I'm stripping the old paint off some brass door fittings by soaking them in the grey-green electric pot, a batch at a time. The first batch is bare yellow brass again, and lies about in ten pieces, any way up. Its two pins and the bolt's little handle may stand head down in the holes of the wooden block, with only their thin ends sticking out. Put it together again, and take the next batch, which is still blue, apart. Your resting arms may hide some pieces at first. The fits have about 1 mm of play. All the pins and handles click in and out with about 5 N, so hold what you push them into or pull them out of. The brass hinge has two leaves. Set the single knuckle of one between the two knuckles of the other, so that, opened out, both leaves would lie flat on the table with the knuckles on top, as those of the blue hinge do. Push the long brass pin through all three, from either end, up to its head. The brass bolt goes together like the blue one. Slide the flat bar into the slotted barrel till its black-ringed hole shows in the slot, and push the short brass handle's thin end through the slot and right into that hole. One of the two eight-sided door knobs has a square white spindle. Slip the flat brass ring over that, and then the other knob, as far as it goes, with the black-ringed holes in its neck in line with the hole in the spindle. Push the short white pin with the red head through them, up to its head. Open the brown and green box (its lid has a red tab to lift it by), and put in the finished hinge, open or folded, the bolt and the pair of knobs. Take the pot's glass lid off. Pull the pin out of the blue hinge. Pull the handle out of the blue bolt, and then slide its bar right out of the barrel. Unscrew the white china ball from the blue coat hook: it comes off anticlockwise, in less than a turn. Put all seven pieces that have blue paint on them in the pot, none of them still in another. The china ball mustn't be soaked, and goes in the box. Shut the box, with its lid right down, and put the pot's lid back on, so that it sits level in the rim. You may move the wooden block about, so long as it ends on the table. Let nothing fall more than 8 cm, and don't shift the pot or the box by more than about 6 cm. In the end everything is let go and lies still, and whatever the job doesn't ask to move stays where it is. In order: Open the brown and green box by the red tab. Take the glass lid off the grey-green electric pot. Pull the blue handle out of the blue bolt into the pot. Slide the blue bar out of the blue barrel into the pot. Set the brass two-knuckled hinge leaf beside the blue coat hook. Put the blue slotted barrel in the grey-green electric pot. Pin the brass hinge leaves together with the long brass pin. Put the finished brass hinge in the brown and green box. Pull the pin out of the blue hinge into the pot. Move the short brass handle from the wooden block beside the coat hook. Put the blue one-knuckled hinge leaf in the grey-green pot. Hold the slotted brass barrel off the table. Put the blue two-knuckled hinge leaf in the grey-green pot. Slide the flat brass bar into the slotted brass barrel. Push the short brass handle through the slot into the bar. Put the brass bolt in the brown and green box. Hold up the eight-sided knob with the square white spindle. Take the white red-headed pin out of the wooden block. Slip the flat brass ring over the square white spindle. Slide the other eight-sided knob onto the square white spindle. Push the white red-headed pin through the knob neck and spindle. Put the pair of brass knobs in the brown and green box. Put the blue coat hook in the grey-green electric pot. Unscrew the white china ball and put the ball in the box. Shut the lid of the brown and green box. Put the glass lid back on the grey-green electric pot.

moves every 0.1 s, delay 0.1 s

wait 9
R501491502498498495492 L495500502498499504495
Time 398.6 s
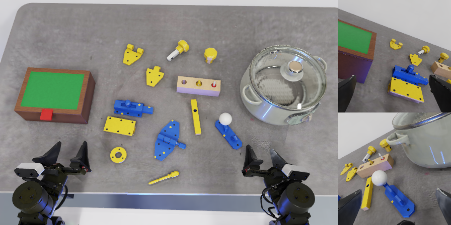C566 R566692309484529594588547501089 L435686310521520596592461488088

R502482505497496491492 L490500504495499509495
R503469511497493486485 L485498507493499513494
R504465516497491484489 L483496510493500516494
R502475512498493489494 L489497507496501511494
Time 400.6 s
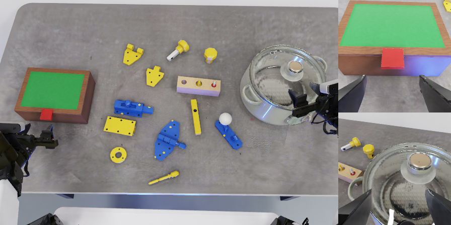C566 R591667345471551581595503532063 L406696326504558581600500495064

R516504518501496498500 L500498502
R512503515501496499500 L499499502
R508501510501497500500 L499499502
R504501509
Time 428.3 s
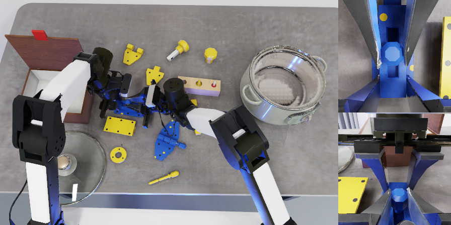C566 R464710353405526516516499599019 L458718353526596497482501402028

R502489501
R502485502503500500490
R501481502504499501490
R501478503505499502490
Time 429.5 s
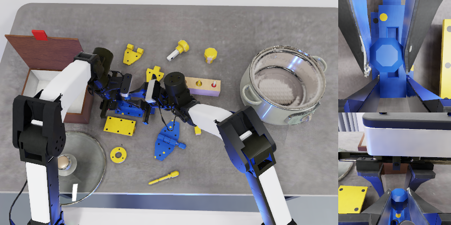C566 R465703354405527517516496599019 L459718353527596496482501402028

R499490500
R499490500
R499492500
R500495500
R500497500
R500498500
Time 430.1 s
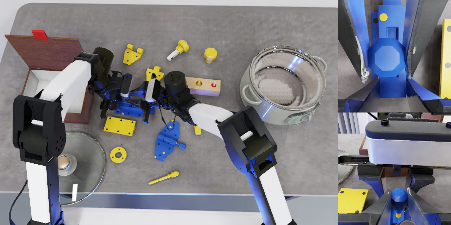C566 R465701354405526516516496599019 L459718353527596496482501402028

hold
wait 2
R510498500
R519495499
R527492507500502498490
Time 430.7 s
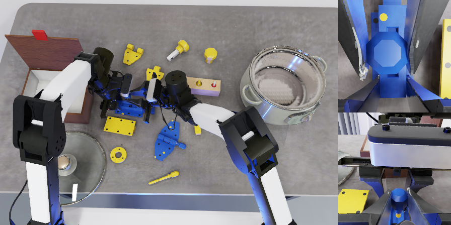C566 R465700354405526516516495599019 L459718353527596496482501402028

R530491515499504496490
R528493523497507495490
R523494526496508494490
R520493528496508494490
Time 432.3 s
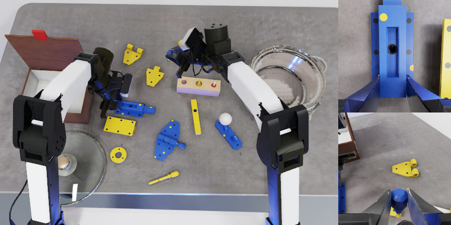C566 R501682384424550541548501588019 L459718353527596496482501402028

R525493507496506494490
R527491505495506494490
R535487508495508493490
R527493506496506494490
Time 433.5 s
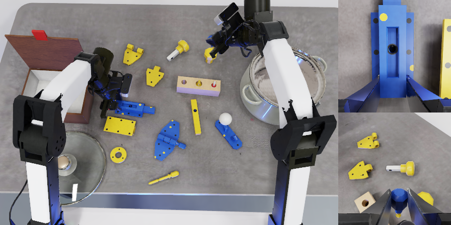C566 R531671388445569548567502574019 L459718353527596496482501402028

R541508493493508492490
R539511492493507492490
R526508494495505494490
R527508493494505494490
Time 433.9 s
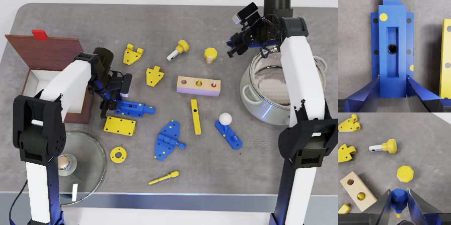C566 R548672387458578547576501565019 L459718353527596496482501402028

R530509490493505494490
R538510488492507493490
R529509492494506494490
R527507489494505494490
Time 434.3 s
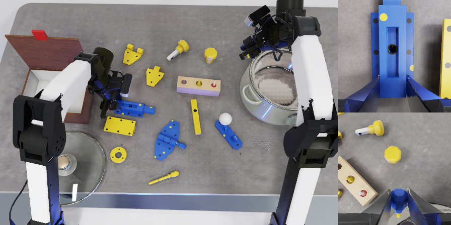C566 R560674384467583544580500559019 L459718353527596496482501402028

R528508486493505494490
R537509483492506493490
R528508487493505495490
R525508485492504495490
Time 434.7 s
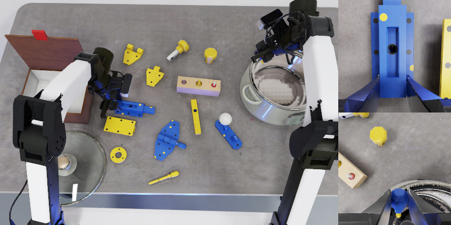C566 R570676380475588540584499553019 L459718353527596496482501402028

R527507482491504495490
R535508480491506493490
R527507485493504495490
R524508483492504495490
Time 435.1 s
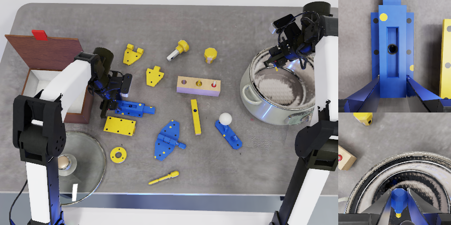C566 R581678374483593534588499548019 L459718353527596496482501402028

R525509479490504495490
R529510477490505495490
R527519479489504496490
R520530482487503497490
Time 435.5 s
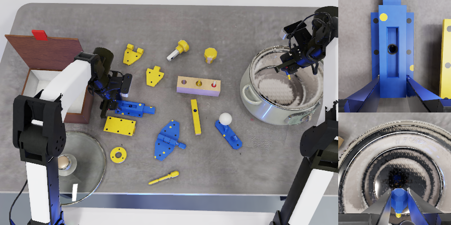C566 R590681368489596526590499543019 L459718353527596496482501402028

R510524488490501498490
R505530493492500499490
R502532496493500500490
R502534497494500500490
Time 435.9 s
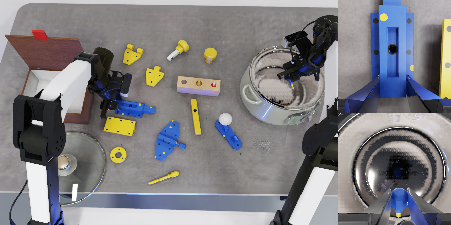C566 R594688365491598517591501541019 L459718353527596496482501402028

R502530498496500500490
R501524498
R501520498
R501517498
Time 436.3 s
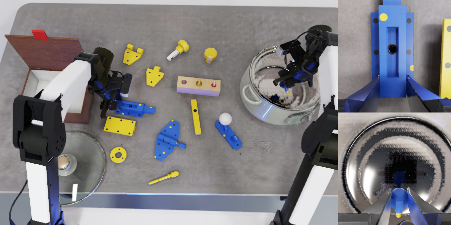C566 R594699364491599513591503541019 L459718353527596496482501402028

R501512499
R500509498
R500509497
R500510497
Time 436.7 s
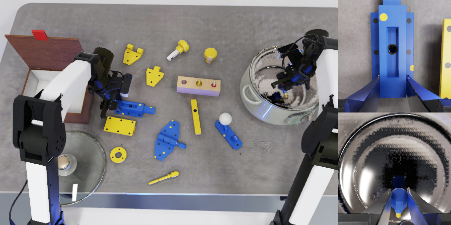C566 R594703365491599513591503541019 L459718353527596496482501402028

R500510497498499500490
R500510497
R500508497
R500506497
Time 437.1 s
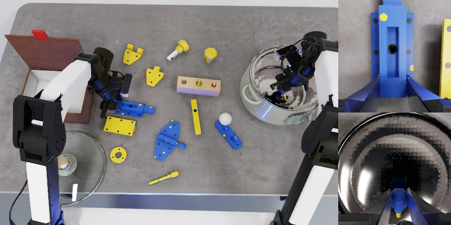C566 R594705365491599513591503541019 L459718353527596496482501402028

R500505496497500500514
R500505496497500500512
R500504496498500500510
R500504497
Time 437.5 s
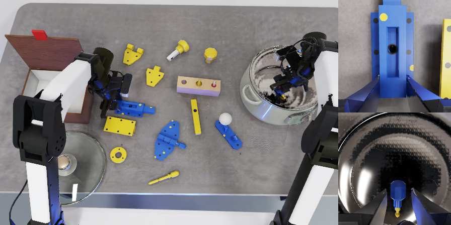C566 R594705365491599513591503541029 L459718353527596496482501402028

R500503497
R500502498
R500502498
R500502498
hold
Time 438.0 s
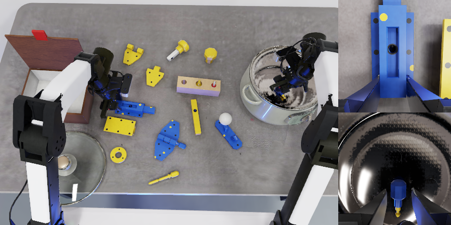C566 R594706364491599512591504541029 L459718353527596496482501402028

hold
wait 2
R500487501
R500474501
R499459501501500499500
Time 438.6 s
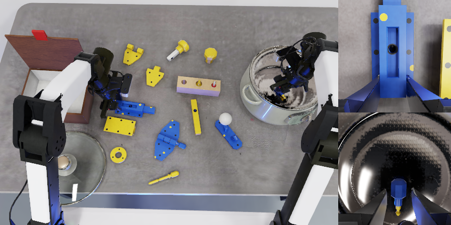C566 R595704364491599512591504541029 L459718353527596496482501402028

R497455499501499500500
R487458501504496500500
R477463502505494501500
R467471506507491502500
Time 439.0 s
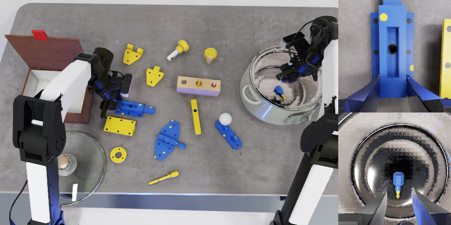C566 R594690365492599514591501542029 L459718353527596496482501402028

R463476508509490502500
R463482509509489502500
R462484509509489503500
R462484508509489503500
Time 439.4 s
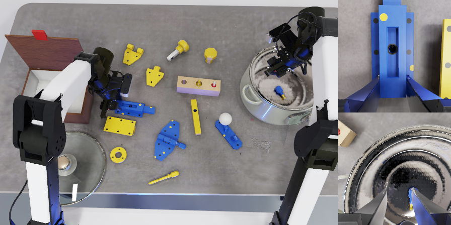C566 R580681368488597522584498554029 L459718353527596496482501402028

R460484507509489503500
R472487506507492502500
R472488504507493503500
R468486502508491503500
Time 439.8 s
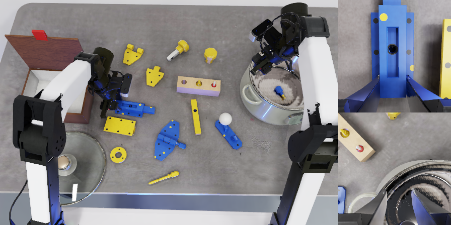C566 R567678370483594528577495564029 L459718353527596496482501402028

R461482503510489504500
R470486503507492503500
R472489501506492503500
R468489499507491503500
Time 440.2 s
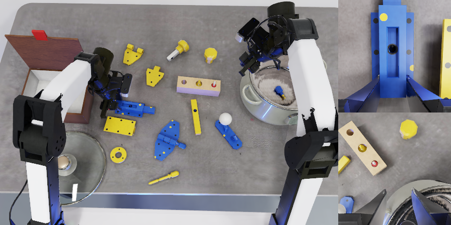C566 R556674370478592534570491571029 L459718353527596496482501402028

R460486498508489504500
R458492498506488504500
R460501497504489504500
R462505496503490504500
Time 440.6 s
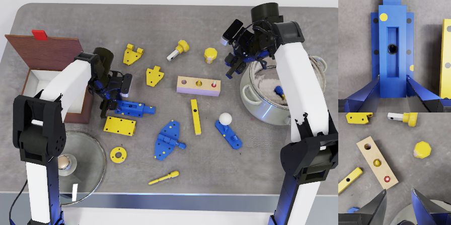C566 R543672369471589536560488579029 L459718353527596496482501402028

R464509496502490503500
R465512496501490503500
R465516495500490503500
R476513496499493502500
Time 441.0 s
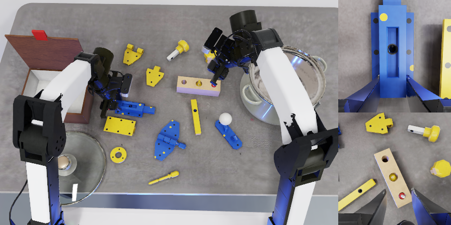C566 R530677367465588532551489586029 L459718353527596496482501402028

R476512495499493502500
R473515493499493503500
R465520490498491503500
R475513493499493502500
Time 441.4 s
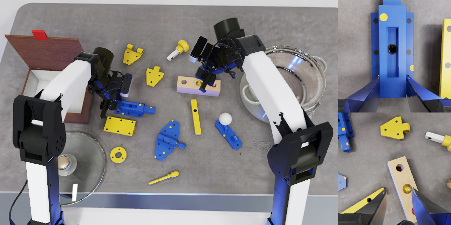C566 R521684365461588527543492590029 L459718353527596496482501402028

R477512492500493502500
R474515490499492502500
R467519486498491503500
R476513490499493503500
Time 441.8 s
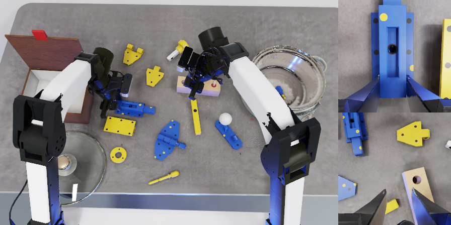C566 R512690361458588521535494594029 L459718353527596496482501402028

R478513489499494502500
R475515487499493502500
R469520482498491502500
R478514488499493503500
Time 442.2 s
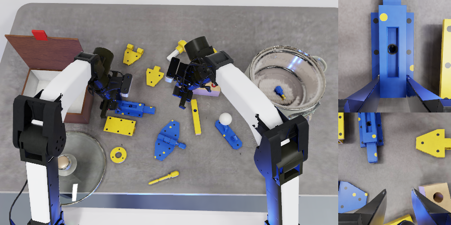C566 R504697356456588515527497596029 L459718353527596496482501402028

R482512491499494503500
R482512492500495502500
R481514490499495502500
R483512490499495502500
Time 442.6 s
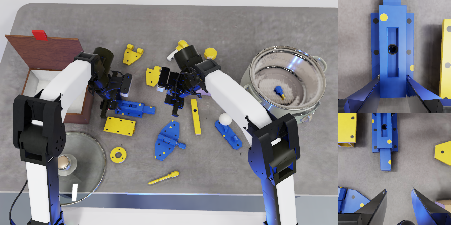C566 R497702352454588511520498598029 L459718353527596496482501402028

R488507495500497502500
R490507497
R490507498
R491507498499499501500
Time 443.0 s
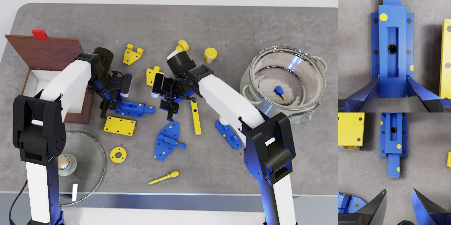C566 R493706350453588509516499599029 L459718353527596496482501402028

R492506498
R493505499
R492503500500499502500
R493503500
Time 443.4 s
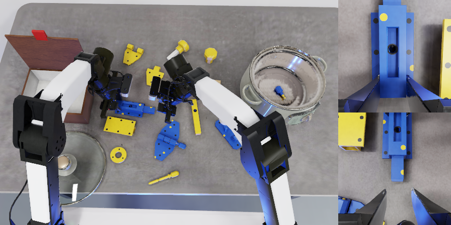C566 R492709349454588508516500599029 L459718353527596496482501402028

R494501500
R495498500
R496498500
R496498500
R496498500
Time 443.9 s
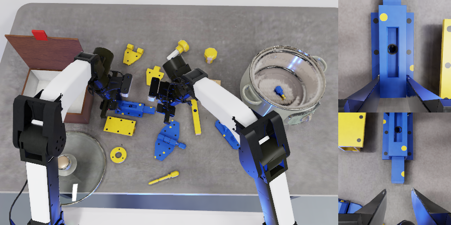C566 R491710349453588507515500599029 L459718353527596496482501402028

R497498500
R498499500
hold
hold
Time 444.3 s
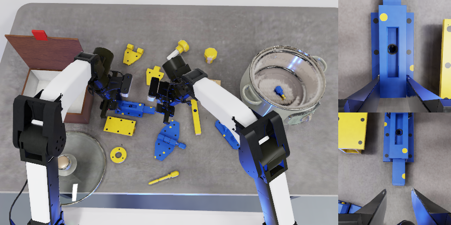C566 R490710349452588507515500599029 L459718353527596496482501402028

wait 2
R494510501501500500507
R487521502501500500507
R487522501
R493517502
R496511504
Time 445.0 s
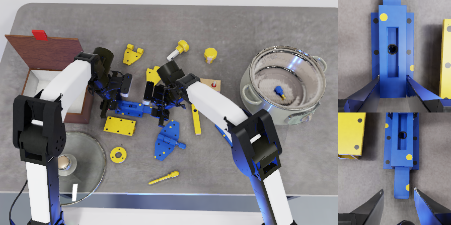C566 R486716349452587506514500599036 L459718353527596496482501402028

R496511504
R497507503
R499503502
R501500503502501499464
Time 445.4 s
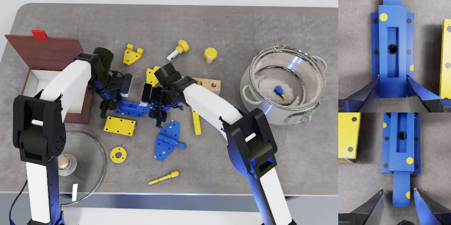C566 R484719349451587507514500599036 L459718353527596496482501402028

R502501502501501499464
R502501501501501499478
R502501500500500499481
R502501500500500499481
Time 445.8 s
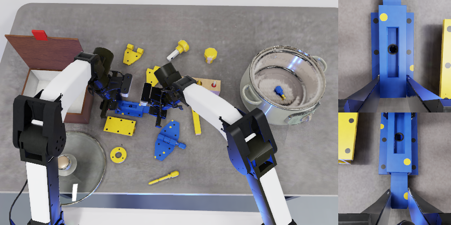C566 R484719350452587508515499599019 L459718353527596496482501402028

R502501500500500499481
R508501499
R514501498
R521501497
R523501497
R524501497
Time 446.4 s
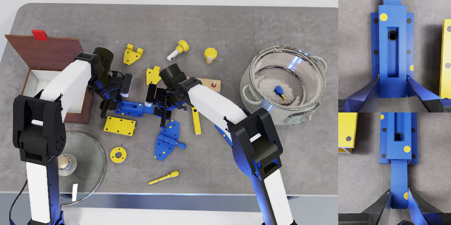C566 R489719349452587508515499599019 L459718353527596496482501402028

R524502496
R524501496
R524501497
R516501498
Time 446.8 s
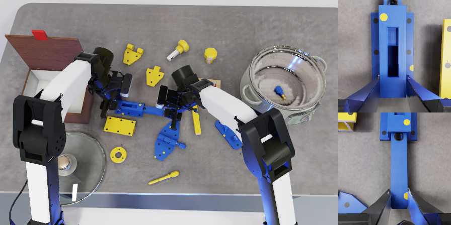C566 R497719348452587508516499599019 L459718353527596496482501402028

R514501498
R514500497
R515500497
R510500498
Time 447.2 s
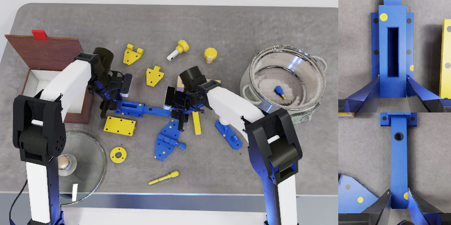C566 R502719347452587508515499599019 L459718353527596496482501402028

R508500498
R509500498
R511500498
R510500498
